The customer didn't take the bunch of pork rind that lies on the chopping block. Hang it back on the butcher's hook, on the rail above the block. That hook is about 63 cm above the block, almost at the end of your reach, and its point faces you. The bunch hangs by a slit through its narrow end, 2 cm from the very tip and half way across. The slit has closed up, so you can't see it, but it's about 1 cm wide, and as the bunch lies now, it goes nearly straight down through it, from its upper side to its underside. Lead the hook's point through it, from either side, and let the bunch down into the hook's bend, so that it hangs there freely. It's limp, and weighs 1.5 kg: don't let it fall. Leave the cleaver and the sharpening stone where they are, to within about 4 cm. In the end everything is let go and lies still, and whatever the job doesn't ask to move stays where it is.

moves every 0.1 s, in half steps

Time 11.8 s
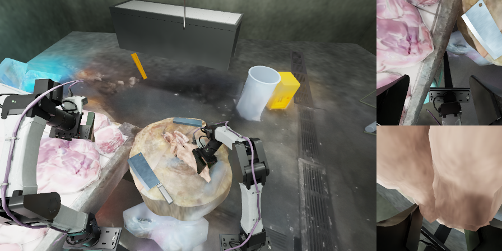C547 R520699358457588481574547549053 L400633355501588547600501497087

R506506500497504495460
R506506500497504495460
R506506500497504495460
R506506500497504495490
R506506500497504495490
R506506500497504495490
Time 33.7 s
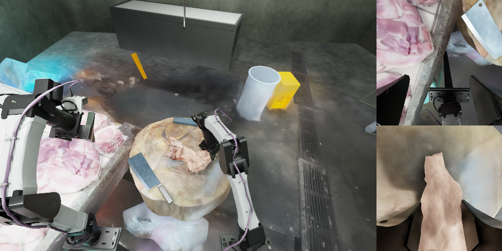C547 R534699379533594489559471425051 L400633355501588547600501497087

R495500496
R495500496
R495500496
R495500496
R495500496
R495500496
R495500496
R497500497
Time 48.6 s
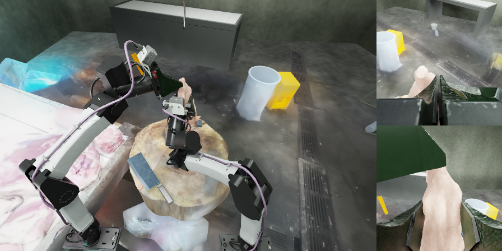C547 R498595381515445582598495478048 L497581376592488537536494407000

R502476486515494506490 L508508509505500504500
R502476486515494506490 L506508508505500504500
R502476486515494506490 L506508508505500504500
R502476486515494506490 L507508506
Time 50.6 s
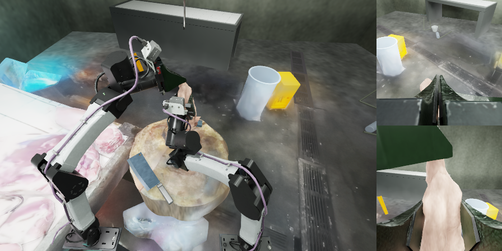C547 R498595381515445582598495478047 L500578380593487534535499406000

R502476486515494506490 L488520534493498502500
R502474486515494506490 L488522532493498502500
R503474484515494506490 L492524529493498502500
R502474486515496506490 L495524524493500502500
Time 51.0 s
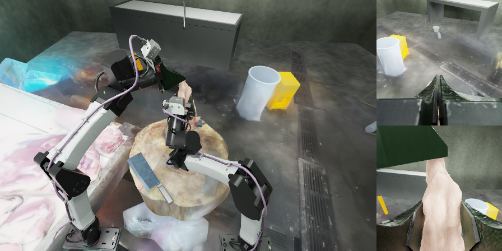C547 R498595381515445582598495478047 L499578383593486535535500406000

R502474486515496506490 L496524522493500502500
R503474484515496506490 L494522521493500502500
R505474485515494506490 L494522521493500502500
R503474484515494506490 L494524521491500502500
R502474486515496506490 L494524519491500502500
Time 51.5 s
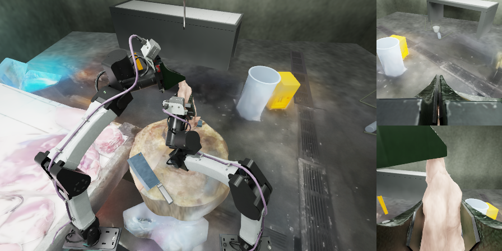C547 R498595381515445582598495478047 L499578383593486535535500406000

R505474485515496506490 L495522517491498502500
R505474485515496506490 L498522514493498502500
R505474485515494506490 L502520509493500502500
R505472485515494506490 L504520507493500502500
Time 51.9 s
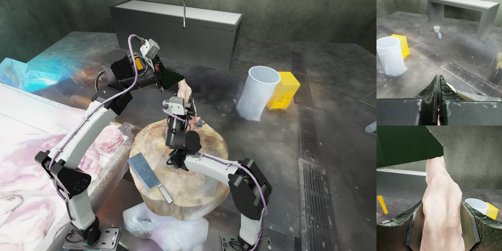C547 R497596382515445582597495478047 L498579384592486536536499407000

R505474485515494506490 L502518507493500502500
R505472485515496506490 L503518505495500503500
R505472485515496506490 L505518506
R505472485517494507490 L503516505
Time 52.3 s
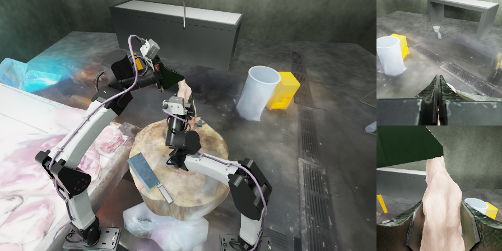C547 R497596382515445582597494478047 L498579385592486536536498407000

R505470483517494507490 L503514503
R505470483517494507490 L503514503
R505468483517494507490 L503512503
R505468483519494508490 L504510501
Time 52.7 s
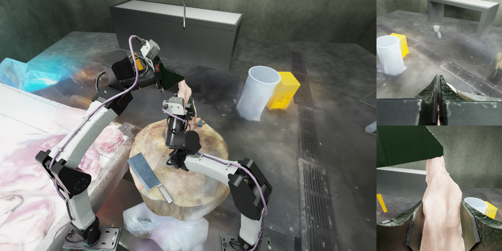C547 R498596382515446583597494478047 L498580385592487536536498407000

R503466482519494508490 L502510501
R503466482519494508490 L502506501
R503466482519494508490 L502506501
R503464482519494508490 L502504501
R503464482519494508490 L502504501
R503464482519494508490 L502504501
R503464482519492508490
R503464482521492508490
R503464482521492508490
R503464482521492508490 L501494496
R503464482521492508490 L500486492
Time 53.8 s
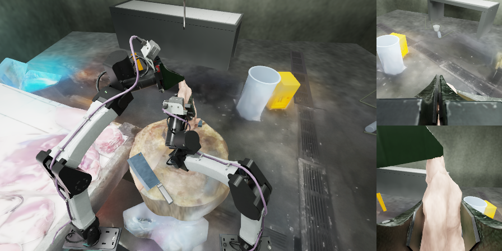C547 R498597382516447583597494477047 L498580385592487536536498407000

R503464482521492508490 L499484475
R501462482521492508490 L499480462
R501462482521492508490 L497480462
R504462480521492508490 L495484453
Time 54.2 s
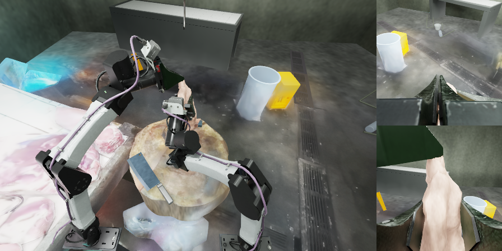C547 R497597382515447583597493478047 L498581386592488538538496408000

R504462480521492508490 L499486446
R506460481522494509490 L500488442
R508460481522494509490 L505490439502508501500
R509460482522494509490 L511490441502512501500
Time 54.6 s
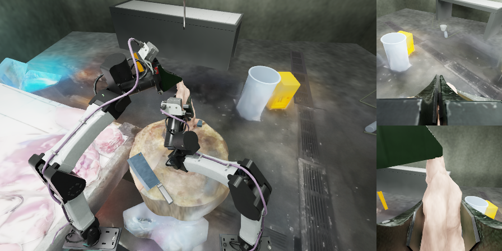C547 R496597381514447584597493479047 L496581385589487543543497410000

R509460482522494509490 L513496443502514501500
R511460483522494509490 L514502446499516502500
R509460482522494509490 L513508448499516502500
R509460482522494511490 L515508448497516503500
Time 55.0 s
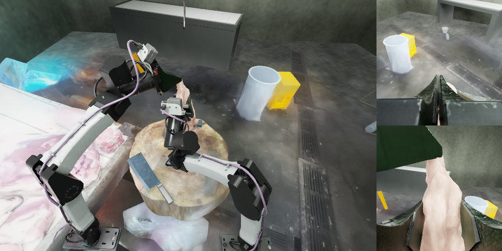C547 R496598381514447584597492479047 L496581385589485544544499410000

R509460482522494511490 L515508448496516505500
R509458482522494511490 L517506449494518505500
R509458482522494511490 L517508449494518505500
R510458480522494511490 L517508449494518505500
R510458480522494511490 L517508449494518505500
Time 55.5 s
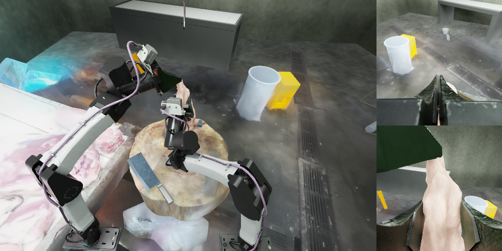C547 R496598382514447584597492479047 L496581385589484544544499410000

R508458479524494511490 L515506448494518505500
R508458479524494511490 L515506448494518507500
R508458479524494511490 L515506448494518507500
R508458479524494511490 L515506448494518507500
R508458479524494511490 L515506448494518507500
R508458479524492511490 L515506448494518507500
R506458479524492511490 L515506448494518507500
R506458479524492511490 L515506448494518505500
R507458477524492511490 L500500500500500500500
R505458476524492511490
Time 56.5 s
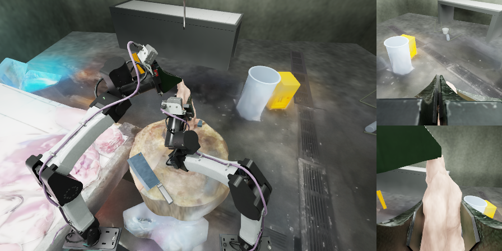C547 R497598382514448584597492478047 L496581385589484543544499410000

R505458476524492511490
R505458476524492511490 L502500492
R503458476524492511490 L503498490
R503458476524492511490 L502498492
R503458476524492511490 L502490494
R503458476524492511490 L500480494
R503458476524492511490 L500468494
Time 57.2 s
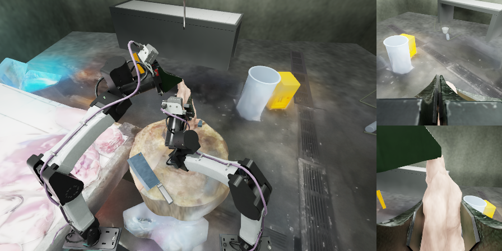C547 R497598382515448584597491478047 L496581385589485543544499410000

R503458476524492511490 L500456494
R502458473524492511490 L497444489
R502458473524490511490 L496436486507500496500
R503460476524492511490 L498436472507504496500
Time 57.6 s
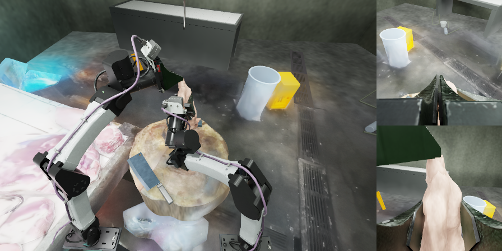C547 R497597382515447583597492477047 L497581386590491544543495410000

R504462478522492511490 L499436460510508495500
R502464478522492511490 L499436454512510493500
R502466478520492510490 L500440450512510493500
R504466478520492510490 L503442449513512491500
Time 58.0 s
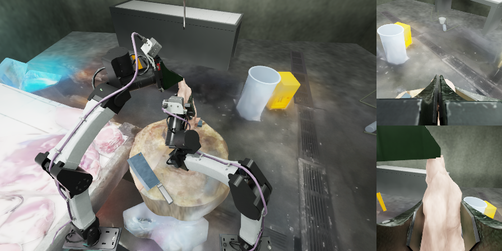C547 R497597382515446583597493478047 L497580385590494543543493410000

R504468480520492510490 L506444445515514492500
R504468480520492510490 L507446442513514491500
R504468480520492510490 L509446436512516493500
R504468480520492510490 L509446436512516493500
R504468480520492510490 L509446436513516491500
R504468480520492510490 L507444435515516492500
R504468480520494510490 L507444435515516492500
R504468480520494510490 L509444436513516491500
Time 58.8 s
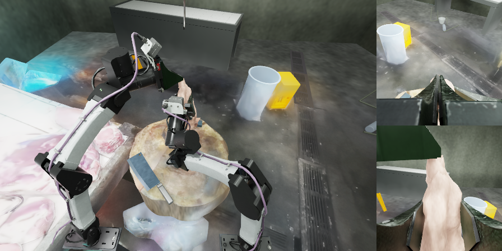C547 R497596382515446583597493478047 L497580384590494543542493410000

R504468480521494508490 L508446438513516491500
R503468482521494508490 L503450447512512493500
R503468482519494508490 L490452470513504491500
R505472483517494507490 L476448495514494489500
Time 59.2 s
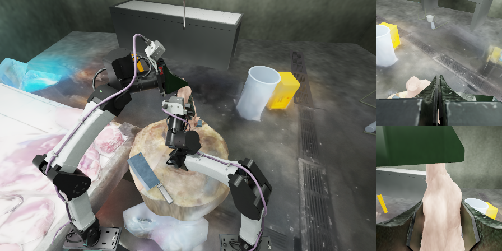C547 R497596382515445582597494478047 L501580376594495533533493406000

R505474485517494507490 L479452502514492489500
R505474485517494507490 L484462506511494491500
R505474485516494509490 L488472511509494492500
R506474485516496509490 L492482512506494495500
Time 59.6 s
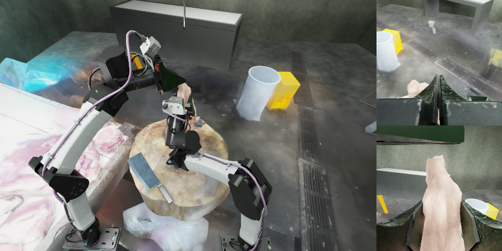C547 R497596382514445582598494479047 L500575375594490533533496406000

R506474485516496509490 L493486510503496497500
R506474485516496509490 L496490507
R506474485516496509490 L498494508
R506474485516496509490 L502502509
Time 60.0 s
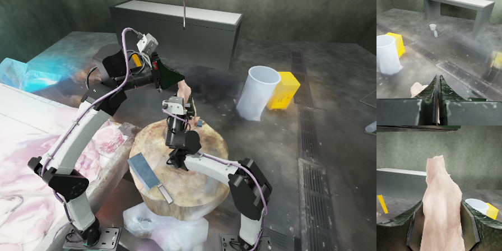C547 R497596382514445582598494479047 L499573375593488534534498406000

R506474485516496509490 L502508509
R506474485516496509490 L502508509
R506474485516496509490 L504510507
R506474485516496509490 L504510507
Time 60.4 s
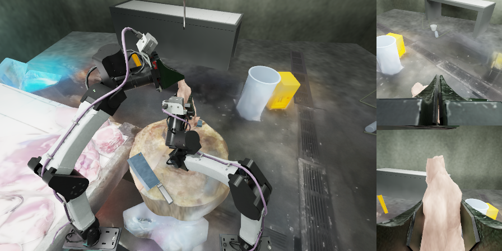C547 R497596382514445582598494479047 L498572375593488535535498406000

R506474485516496509490 L504510507
R506474485516496509490 L505510506
R507474483516496509490 L505510506
R506474485516496509490 L503510505
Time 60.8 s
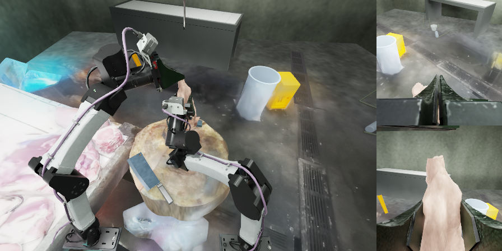C547 R497596382515445582598494479047 L499573376593488535535497406000

R506474485516496509490 L503508503
R506474485516496509490 L502506501
R506474485516496509490
R507474483516496509490
R507474483516496509490 L502504515495502490540
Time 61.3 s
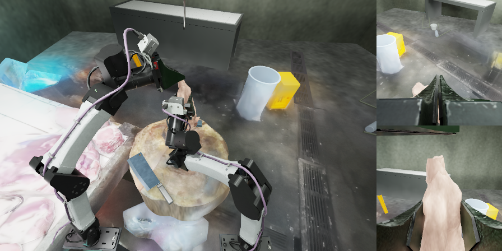C547 R497596382515445582598494479047 L499573376593488535535497406006

R507474483516496509490 L504504530489506480540
R506474485516496509490 L504506549486510471536
R507474483516496509490 L507504554485514464509
R506474485516496509490 L511500534491514472505
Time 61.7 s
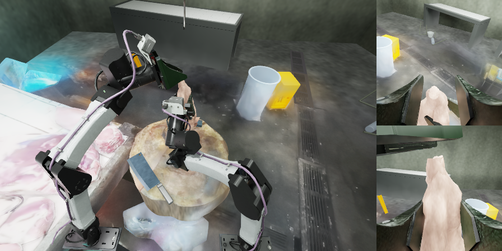C547 R497596382515445582598494479047 L498575385591480536534484407046

R507474483516496509490 L510510507494514477500
R507474483516496509490 L506514485497514480500
R506474485516496509490 L502512478501512484500
R506474485516494509490 L495492467506510487500
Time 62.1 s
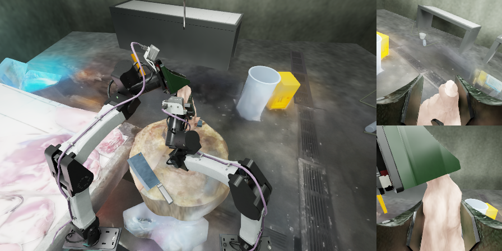C547 R497596382514445582597493478047 L501584389591477535529475408047

R507474483516494509490 L487472461514506489500
R507474483516494509490 L487476461512504493500
R506474485516494509490 L486480463512504493500
R506476485516494509490 L489476466512504495500
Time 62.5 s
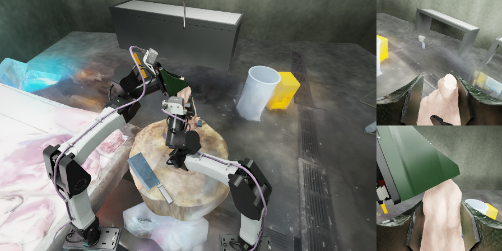C547 R497595382514445582597494479047 L501585388590474534528475407047

R506476485516494509490 L489478467512504495495
R506476485514496508490 L491482468509504497495
R506476485514496508490 L491488468509504497500
R506476485514496508490 L490484470507504496479
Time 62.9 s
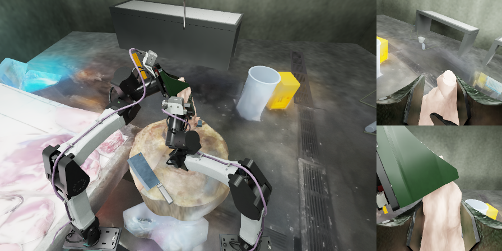C547 R497595382514445582597493479047 L501586387590473533527476407039

R506476485514496508490 L492480471507504498479
R507476483516496511490 L490482476507502498487
R507476483516496511490 L488484484505498497495
R509476484516496511490 L488484484
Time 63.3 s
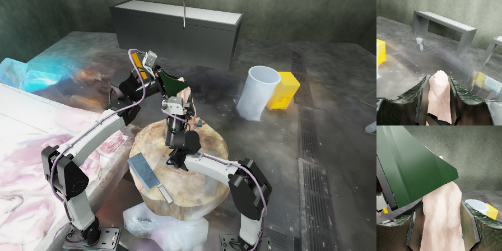C547 R497595381514445582598493479047 L501586386591472532526477406026

R509474484516496511490 L489486486
R510476486516496511490 L491486487504500499475
R512476487516496511490 L495486490
R514476487514498510490 L497488489502502499476
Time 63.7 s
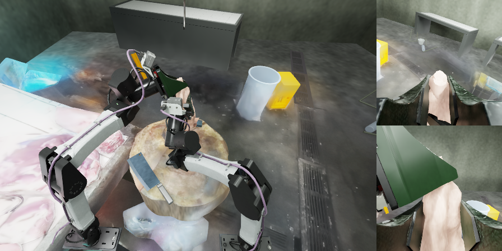C547 R496595381512444582598493480047 L500585385590472533527478406024

R512478487514498510490 L497488489502502499477
R513478485513498512490 L499490489502504499477
R513478485513498512490 L499490489
R515480486513498514490 L501496496498502499487
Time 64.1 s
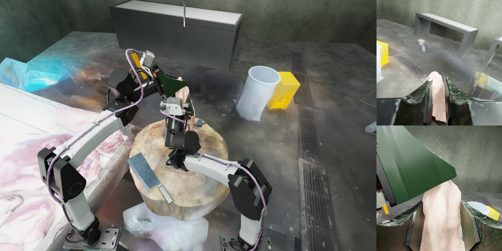C547 R495595381512443582598492480047 L499584385590471532527479406014

R515480486513498514490 L501496496500502500487
R515480486513498514490 L501496496500502500487
R515480486513498514490 L501496496
R515480486513498514490 L501496496
R515480486513498514490 L501496496
R515480486513498514490 L501496498
R515480486513498514490 L501496498
R515480486513498514490 L501496498
R515480486513498514490 L501496498
R515480486513498514490 L501496498
R515480486513498514490 L501496498
R515480486513498514490 L500496500494502500490
R515480486513498512490 L501498502487502502490
R515480486511498512490 L502500507474504503490
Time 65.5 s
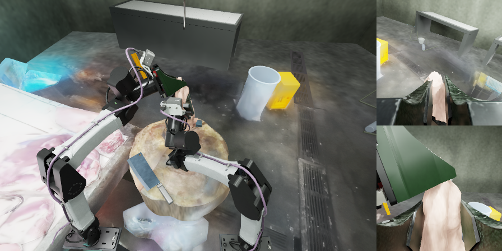C547 R495595381511443581598493481048 L499584385590473533528478407014

R516482488511500512490 L503504509465504504490
R517486491507502511490 L506510514457506506490
R517492492506504508490 L507516519450506506490
R516494494504504507490 L505520518451506504490
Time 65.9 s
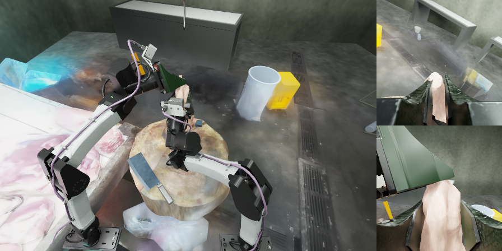C547 R496592380511440579598496483048 L500583386591483536528462412014

R514496496502504507490 L505524520453504505490
R512498495502504507490 L503522518464504502490
R512498495502504507490 L502522513475504501490
R511498497502502507490 L503520511484504499490
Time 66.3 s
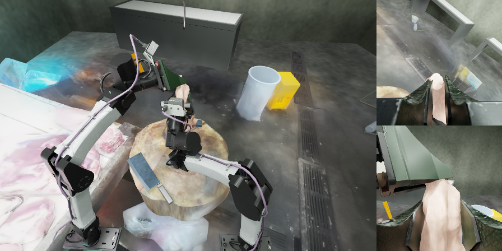C547 R496592380512440579598496482048 L500584386592489538528452417013

R511498497502502507490 L503520511487504500490
R511498497502502507490 L503520511487504500490
R511498497502502507490 L503518511490504499490
R511498497502502507490 L503518509492504500490
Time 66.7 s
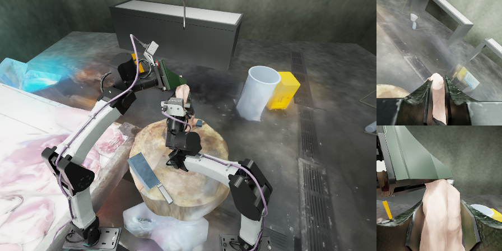C547 R496593380512441580598495482048 L500584387592490538528449419013

R512496495504502507490 L503516509494502500490
R512494495504502507490 L502512507
R511490493507500506490 L503508505
R511488493508500507490 L501506502
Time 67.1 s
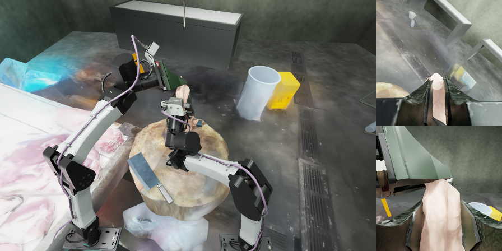C547 R496594380512442581598495481048 L500586387592490538527446420013

R509488492508500507490 L501504502
R509486492508500507490
R509486492508500507490
R509486492508500507490
R509486490508500507490
R509486490508500507490
R509486490508500507490
R509486490508500507490
R509486490508500507490
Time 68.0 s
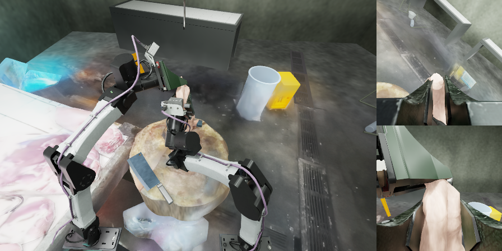C547 R496594380513442581598495481048 L500586387592490538527446420013

R509486490508500509490
R509486490508498509490
R509486492508498509490
R509486492508498509490
R509486492508498509490 L499502502502500501521
R509486492508498509490 L499502502502500501521
R509486492508498509490 L501502502502500501517
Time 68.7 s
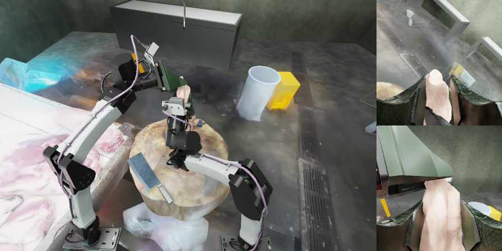C547 R497594381513442581598495480048 L500586387593491535525447419032

R505486489508498507490 L505502506
R502486486508498507490 L505502506
R500486485508498507490 L505502506
R500486485508498507490 L505504506
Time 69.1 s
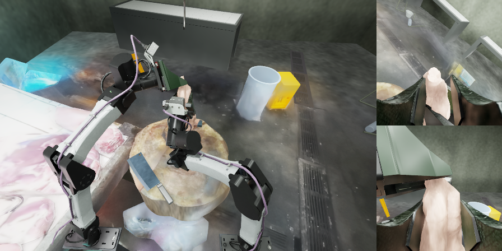C547 R497594381514442581598495480048 L500585387593490535525447419033

R504486487508498507490 L493502504
R505486489508498507490 L480500505
R505486489508498507490 L467494492509496498500
R505486489508500507490 L456488481515496498500
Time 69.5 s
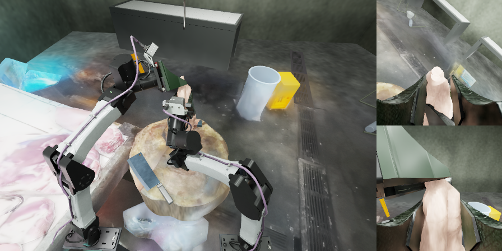C547 R497594381514442581598495480048 L498587388593490536526447419033

R505486489508500507490 L454480474518496497500
R507486490508498507490 L455462462524498495500
R507486490508498507490 L462462460524500495500
R505486489508498507490 L468470461522502496500
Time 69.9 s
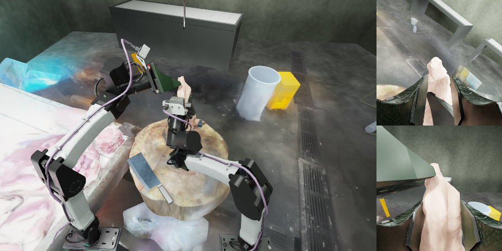C547 R497594381513442581598495480048 L494585386592486538527453416033

R507486490508498507490 L472476467520502497500
R507486490508498507490 L474480469517502499500
R507486490508498507490 L474482469515502498500
R507486490508498507490 L474482469515502498500
